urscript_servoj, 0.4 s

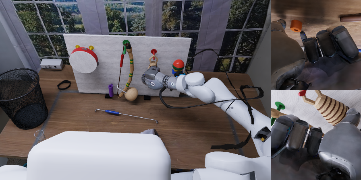R joints -15 -63 -47 -114 -118 24 -14, 648 -130 270, 97 -7 -25, -8 -100 -3, 80, tips -57 -123 227, -53 -218 227, -17 -149 123, 4 -150 118, 19 -160 112. L joints 58 2 60 -99 49 58 17, 424 -160 16, 27 -43 -86, 86 50 1, 39, tips -71 135 225, -71 185 225, -34 144 125, -13 145 122, 3 153 114. Camera -144 -37 954, 71 0 -71, 0 -100 0
servoj([-0.2556, -1.0987, -0.8125, -1.9958, -2.0588, 0.4251, -0.2442]) # right
rq_move(40) # right
set_thumb([-0.057, -0.123, 0.227]) # right
set_index([-0.053, -0.218, 0.227]) # right
set_middle([-0.017, -0.149, 0.123]) # right
set_ring([0.004, -0.150, 0.118]) # right
set_little([0.019, -0.160, 0.112]) # right
servoj([1.0135, 0.0373, 1.0514, -1.7325, 0.8507, 1.0162, 0.2895]) # left
rq_move(148) # left
set_thumb([-0.071, 0.135, 0.225]) # left
set_index([-0.071, 0.185, 0.225]) # left
set_middle([-0.034, 0.144, 0.125]) # left
set_ring([-0.013, 0.145, 0.122]) # left
set_little([0.003, 0.153, 0.114]) # left

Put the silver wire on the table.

rq_move(33) # right
servoj([0.7731, 0.2739, 1.2101, -1.9605, 1.0178, 1.2134, -0.1875]) # left
rq_move(140) # left
set_little([0.003, 0.153, 0.113]) # left
